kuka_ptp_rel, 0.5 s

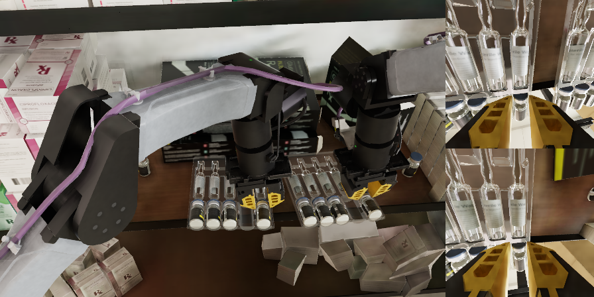R joints 10 107 69 -55 7 7, 311 -278 42, -4 -13 -99, 6 -99 13, 20. L joints -49 148 135 -75 11 -46, 305 -94 43, -12 -15 -98, -5 -99 16, 20. Camera -86 6 569, 70 -6 -71, -8 -100 0

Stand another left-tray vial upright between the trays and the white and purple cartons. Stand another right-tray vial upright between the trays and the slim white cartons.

R: PTP_REL {A1 -0.06, A2 -5.05, A3 -2.54, A4 2.78, A5 0.16, A6 -0.08}
R: GRIP(7.8)
L: PTP_REL {A1 -0.41, A2 -0.30, A3 -0.47, A4 1.02, A5 -0.59, A6 0.11}
L: GRIP(7.7)
